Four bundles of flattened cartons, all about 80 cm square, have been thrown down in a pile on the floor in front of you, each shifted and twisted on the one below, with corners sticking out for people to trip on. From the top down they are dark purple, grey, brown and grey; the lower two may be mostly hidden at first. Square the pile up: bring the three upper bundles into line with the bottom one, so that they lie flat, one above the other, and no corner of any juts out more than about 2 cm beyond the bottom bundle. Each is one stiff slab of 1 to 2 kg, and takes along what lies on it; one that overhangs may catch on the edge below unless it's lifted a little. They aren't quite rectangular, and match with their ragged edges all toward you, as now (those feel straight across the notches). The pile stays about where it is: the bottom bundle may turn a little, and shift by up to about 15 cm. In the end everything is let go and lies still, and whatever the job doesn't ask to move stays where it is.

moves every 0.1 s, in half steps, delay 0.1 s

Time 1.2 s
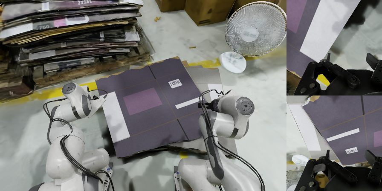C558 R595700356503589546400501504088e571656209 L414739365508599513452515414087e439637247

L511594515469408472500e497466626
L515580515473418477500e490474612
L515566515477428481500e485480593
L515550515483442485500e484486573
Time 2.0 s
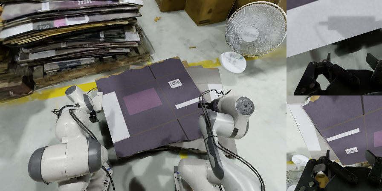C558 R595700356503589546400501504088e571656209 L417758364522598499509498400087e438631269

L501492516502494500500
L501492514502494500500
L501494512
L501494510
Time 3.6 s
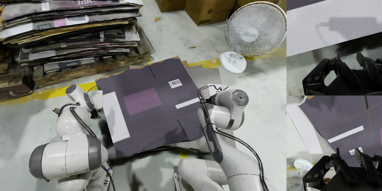C558 R598708368504591541401498514033e572643224 L418758366522598501512499401037e438631271

R536540606489522509468 L500518494500502500463
R534540606489524509478 L500518494500502500472
R534542606490524507488 L502518494500502500482
R534542606490524507500 L502518494500502500491
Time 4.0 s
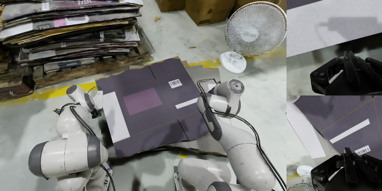C558 R603715380504593536403495524000e574634242 L418759367522598501512499401000e437631272

R532542606490522507500 L502518494
R532544606490522507500 L502518492
R530544606492522508500 L502518492
R530546606492522508500 L502518492
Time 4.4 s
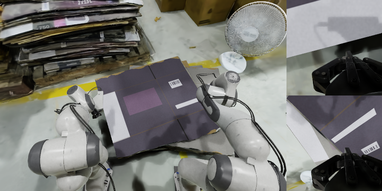C558 R607722392504595530406493533000e577630261 L418761367522598501512498401000e436630273

R531546604492524508500 L502518494
R531548604491524510500 L502518494
R529548604491524510500 L504518494
R529550604491522510500 L504518492
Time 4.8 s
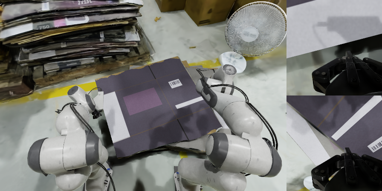C558 R611730405503597525410492543000e579630279 L418762367522598501512498401000e435630275

R527552602489522509500 L504518492
R527552598489522509500 L504518492
R525554595487522509500 L504516492
R523556593487522509500 L504516492
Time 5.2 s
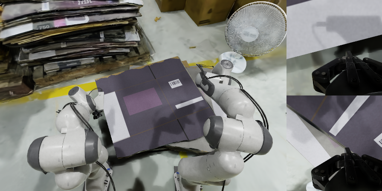C558 R614738417502598521415491552000e582634295 L419764367522598501512498401000e435630276

R523556593487522509500 L504516494
R521558591489524509500 L504518494
R521560589489524509500 L504518494
R521562587489522511500 L506518492
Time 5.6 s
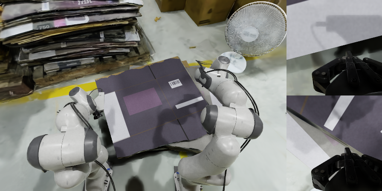C558 R617747428501599516421491560000e584641310 L419765368522598501513498401000e434630277

R520566583487522511500 L506518492
R518570581489522511500 L506518492
R514568575489522509500 L506516492
R509550561492518508500 L506514492
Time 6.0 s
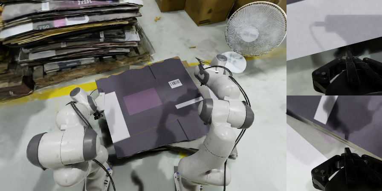C558 R620758437498599511427492568000e587651322 L420767368522598501513498401000e433630279

R503544548494516508500 L504512492
R500536536494514508500 L504512492
R499532526494512508500 L504512492
R499528522496512506500 L506512492
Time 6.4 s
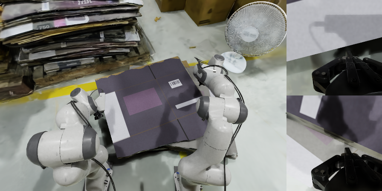C558 R620765442497600508431493572000e588658330 L420768368522598501513498401000e433630279

R499524518496510506500 L506510492
R497518516496510506500 L504510492
R497514514498508506500 L504508492
R497512514498508506500 L504508492
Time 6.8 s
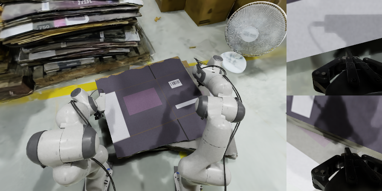C558 R620770444496600506433493574000e589661332 L420768368522598501513498401000e432630280

R497512512498508506500 L504508492
R497512512498508506500 L504506494
R497512512498508504500 L502504496
R497512512498506504500
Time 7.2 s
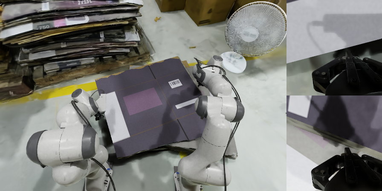C558 R620770444496600505435493575000e589662333 L421770367522598501512498401000e432630280

R497512512498506504500
R497512512
R497512512
R497512512
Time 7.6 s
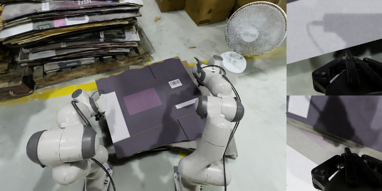C558 R620770444495600504435494576000e589663333 L421770367522598501511499401000e432630280

R497512510
R497512510
R497512510
R497512510
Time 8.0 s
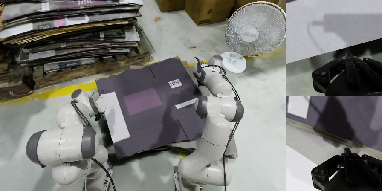C558 R620770444495600504436494577000e589664334 L421770367522598501511499401000e432630280

R497512510
R497512510
R497512510
R494504508 L504498502
R488496507 L510496505
R482496505 L514496507
R478496503 L518496509
R472496501 L519496511
R466498496502500504500 L521494513
R460498494 L521494513
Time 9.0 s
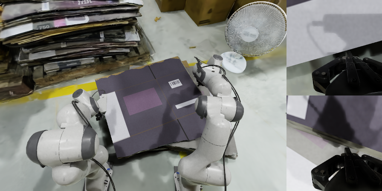C558 R619770444494600504437493577001e589664334 L423769367522597501510499400000e432630280

R456500492500500506500 L523494515500498498500
R450494489498498506500 L529488520
R443488487498498508500 L537482526
R439482485498498508500 L542476530500498496500
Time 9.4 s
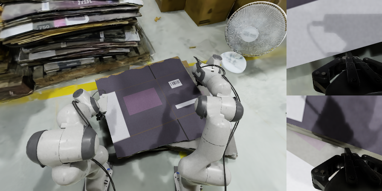C558 R618770445493600504437493577001e589664334 L423769367522597501509499400000e432630280

R431476482495498510500 L548472535502498494500
R439478479495500510500 L554470541
R447478473495502510500 L558470545502502494500
R460478464495504510500 L565470554502504494500
R472478456497506510500 L573472560500506494500
R487478445497508510500 L583476564500510496500
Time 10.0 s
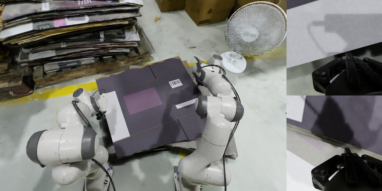C558 R619770444493600504438492578000e590663333 L424768369522597502508500400000e432630280

R497478436497510510500 L591478569498512496500
R508478426495512510500 L596480575498514496500
R512478419495512510500 L600480581498514496500
R517476413495512510500 L606482586498514494500
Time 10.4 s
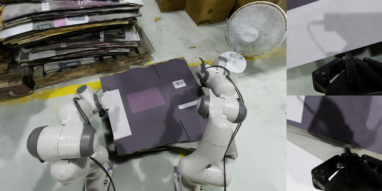C558 R629770440493600505444492582000e592662332 L429768375522598501502500400000e430630284

R519476411497514510500 L608482588498516494500
R494476428497508510500 L594484573498510494500
R494476426499508510500 L596484573498510494500
R494476426499508510500 L600484575498512496500
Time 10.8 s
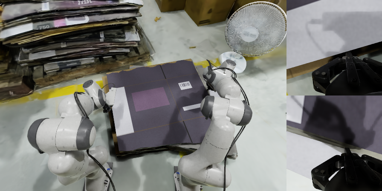C558 R640770432494600505451493587000e595659329 L436768382523597499495500400000e427631291

R481474435499504510500 L591482567500510496500
R490474429499506510500 L602482571500512496500
R496476426499508510500 L608482574500512494500
R481476437499504510500 L599482565500510494500
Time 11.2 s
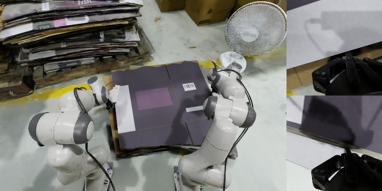C558 R648770426495600505457493590000e597657326 L442768389522598497488500401000e424632297

R485474433499506510500 L606482570498510494500
R490474429499506510500 L610482572498512494500
R494476426499508510500 L618482574498514494500
R498474424501508510500 L624482575498514494500
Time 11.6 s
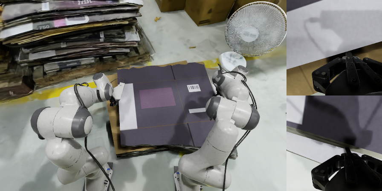C558 R657770419496600505463493593000e599656324 L449768396522598497481501402000e422634304

R492476427501508512500 L622480571496512494500
R485476433501506512500 L619480564496512494500
R475476439501504512500 L611478558496510494500
R467476446501504512500 L605480554496508494500
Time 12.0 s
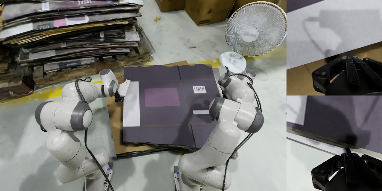C558 R667770410496600506470493595000e602654321 L458768404522598495474501403000e420638311

R458476456501502512500 L598480545496506494500
R450476463501500512500 L590480539496504494500
R439476473501496512500 L579480528496502494500
R431476480501494512500 L571478522
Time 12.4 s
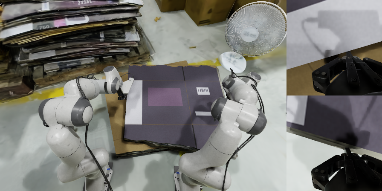C558 R671770406497600506474493596000e603654320 L462768408522597494470501404000e419640316

R427476486501494512500 L565482515
R425478486503492512500 L563484513
R421482488501492512500 L562488509
R418488490501492512500 L558494507
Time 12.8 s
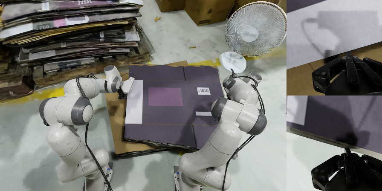C558 R672770406497600506474493596000e603654320 L463768408523597493470500405000e419641317

R431490488501492510500 L544498504498498498500
R445494485502492506500 L530502504498498500500
R461494484502492504500 L516504503498496502500
R471494482502494502500 L504506502
R481494481502494502500 L496506502498496504500
R489494479502494500500 L488508503498496504500
R491492480 L486508503498496506500
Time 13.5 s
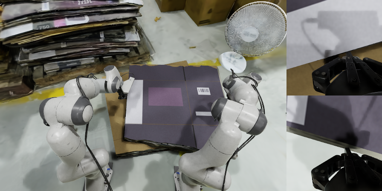C558 R672770406497600506474493596000e603653320 L462768408523597493470500405000e418641317

R497492480 L482504503498496506500
R503490480 L478500505
R509490480 L474498505
R515490481 L472496505
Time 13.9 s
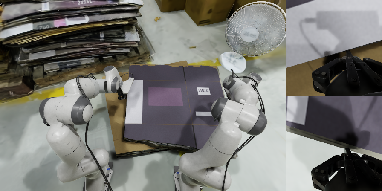C558 R672770405497600506473493596000e603653320 L461769408522597493471500404000e418641317

R517488483 L472496505
R511488487 L476494503
R505488490 L480494503
R500488494 L482494501
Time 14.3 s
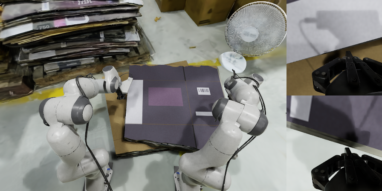C558 R674770404497600506473493596000e604653319 L459770408522597493472499404000e418641317

R500488494 L484494501
R500488494 L484494501
R500488494 L484494501
R500488494 L486494501
R498490494 L490492499
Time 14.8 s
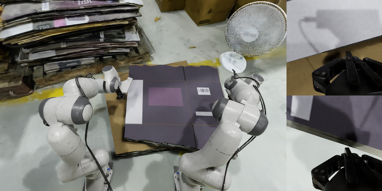C558 R674770404497600506472493596000e604653319 L458770409521598493472499404000e418641317

R496490496 L496492498
R496492496 L500492498
R494496496 L504494498
R494498494 L504496498
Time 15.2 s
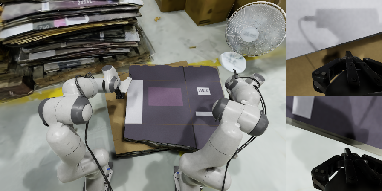C558 R675769404497600507471492595000e604653319 L457769409520598493472499404000e417641317

R494502494
R494502496
R496502498
hold
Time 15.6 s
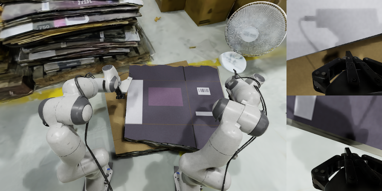C558 R674769403497600507471492595000e604653318 L457769409520598493472498404000e418641317

hold
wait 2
R506506492504512504500 L494508506498498500500
R515510481507524510500 L487516511496496500500
R518518467509534515500 L487524519496494500500
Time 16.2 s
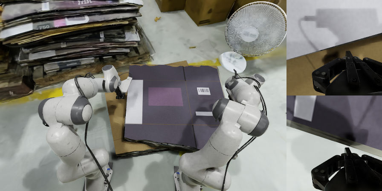C558 R674769403494599509474490596000e604652318 L457769409520598492473498404000e417641317

R522522457511540517500 L490534530494492500500
R518516467507532510500 L497532528496494498500
R509516472507530510500 L504534530496494498500
R503514480508528508500 L509534528496494498500
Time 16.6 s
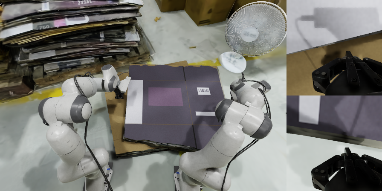C558 R676772396488598514490485598000e606652316 L455771411520598491476496403000e416643320

R499514484510530509500 L511532529496496500500
R501512488508524504500 L511528525
R499510490506522504500 L513526521496496500500
R496508492506520504500 L513524519
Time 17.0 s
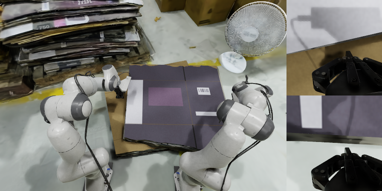C558 R676774394485597519500481598000e607651315 L456774413520598491478495403000e415645323

R496510494506522506500 L513524517
R496510492506522506500 L513526517496496500500
R497512490504522504500 L513526517
R500508494504518502500 L511524515
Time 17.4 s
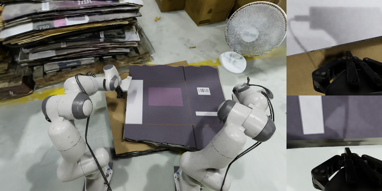C558 R674776392483596522508479597000e607650314 L457775414520597490480494402000e415646325

R502504498502514500500 L507520514
R504500502502510500500 L505516512
R506498504500510498500 L501514510
R506500504500508498500 L501514510
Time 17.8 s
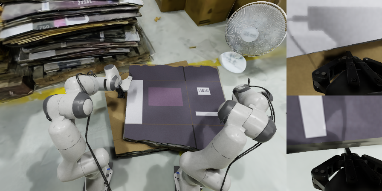C558 R673776392482596523511478597000e607650313 L458776414521597490480494402000e415647326

R508500502500508498500 L501514510
R506502502 L504514508
R506502500 L504510506
R504500498 L502506504
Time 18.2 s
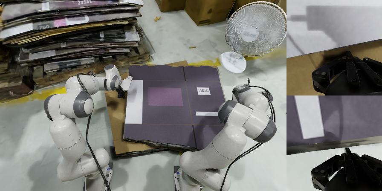C558 R674776392484596525514478596000e607650313 L458777415520597489480493402000e416648327

hold
hold
hold
hold
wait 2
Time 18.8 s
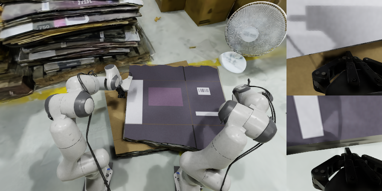C558 R674776392484596525515478596000e607650313 L458777415520597489480493402000e416648327

hold
hold
hold
R492500500 L508498498
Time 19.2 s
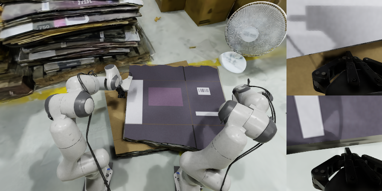C558 R674776392484596524514478597000e607650313 L458777415520597489480493402000e416648327

R486500501 L514492499
R478502501 L522492499
R472502501500500502500 L530492500
R470502500500498504500 L536492498500500498500
R468502502 L540492498
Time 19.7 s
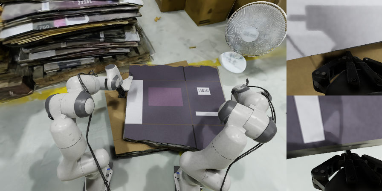C558 R672777392484596524514478596000e607649312 L460777415520597489480493402000e416648328

R452494507500496508500 L550482501502500494500
R433484515501496512500 L562474501502500492500
R423476520501494514500 L568464504503500490500
R413466523503494516500 L580456504503500488500
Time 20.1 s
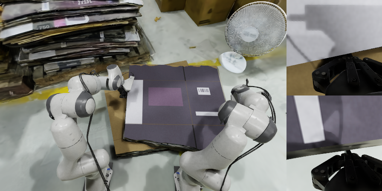C558 R672776392484596524514478596001e607649312 L461777415520597489480493402000e417649328

R404458529503494518500 L590446507505500486500
R396448535505494520500 L598438507505500486500
R390448540505492520500 L592438503505498486500
R384450544505490520500 L584438498505498486500
R373450551503488520500 L571438490505494486500
R375452550503488520500 L573438490505496486500
R369452553503488518500 L565438479505494486500
R363452559503486518500 L556438469505492488500
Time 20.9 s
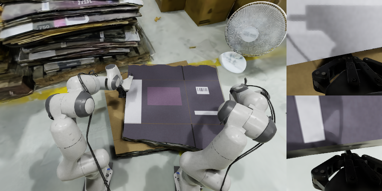C558 R669776395483596524512478597001e606649312 L458777416520597489482493402000e416648327

R371452553503486518500 L564438467507494488500
R363452559503486520500 L554438459507494488500
R373454551503488520500 L566438463507496488500
R363454561503484520500 L554438457507496488500
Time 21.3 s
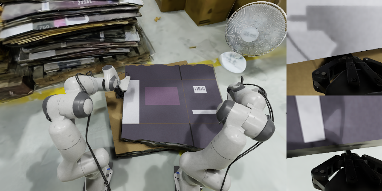C558 R665776398482596524509478597001e605649313 L453777413520597490487492401000e415647325

R371454553503486518500 L564438465507498488500
R361452563501484518500 L552438459507496488500
R369454555501486518500 L562440465507498488500
R356454565501484518500 L550440459507496490500
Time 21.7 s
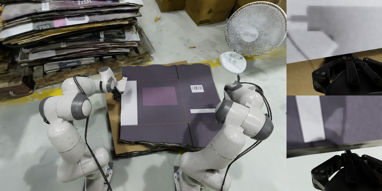C558 R660775402482596523506478597001e603649314 L448777410521597490491492401000e414644322

R367456555501486520500 L562440467509498490500
R355456562501482520500 L550440461509496490500
R367458553501484520500 L562440469509498490500
R355460562501482520500 L548442462509496490500
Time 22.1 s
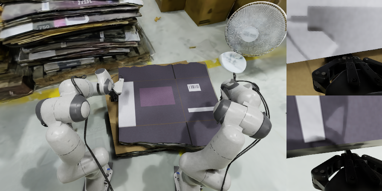C558 R655775406481596523502477597001e602649315 L443776405521597491495492400000e414642318

R365462553499484520500 L560442471509498490500
R353462560499482520500 L548444466509496490500
R363464551499484520500 L559444475509500490500
R353466558499482520500 L548446470508498492500
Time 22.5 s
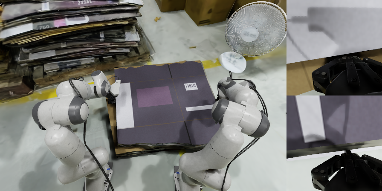C558 R649774411481596522498477597001e600649316 L438776401522597491499491400000e414640314

R363468549497486520500 L559446479508500492500
R353468554497484520500 L549446475510496493500
R363468547497484520500 L559446481510498493500
R355468550497484520500 L553446477508496492500
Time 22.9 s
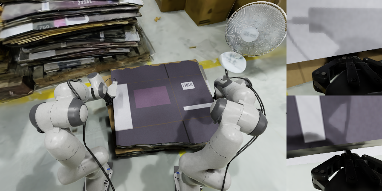C558 R644774415480596521494477597001e599650317 L433776397522597492503491400000e414638311

R366468543497486520500 L561446485508500492500
R357468547497484522500 L553448481508498492500
R368468539497486522500 L563448489508500492500
R362468541495484522500 L557450487508500492500
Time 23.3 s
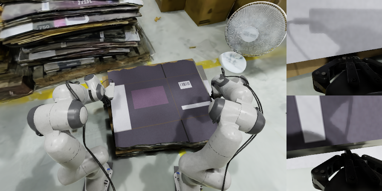C558 R640774418479596521491477597001e598650319 L429776394523597493506491401000e415636308

R358468543495484520500 L553450485508498494500
R364466537495486520500 L559450491508500494500
R364466535495486522500 L559450491508500494500
R368466531495486522500 L560450495510500493500
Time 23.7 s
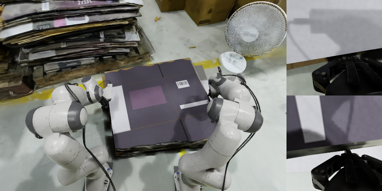C558 R636774422479596521488477597001e597651320 L426776391522597493509491401000e416635306

R374466525495488522500 L568450500510502493500
R381466520495490522500 L572450504510504493500
R385468516495490522500 L576454508508504494500
R389470514495490522500 L578456510508506494500
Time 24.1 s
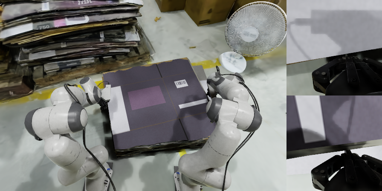C558 R634774423479596520487476596001e597652321 L425776389523597494510492401000e416635304

R389478512493490522500 L578464510508506494500
R389486510493490522500 L578472508506506494500
R409494509493492518500 L562480499506504494500
R431502508493494514500 L548486493504504496500
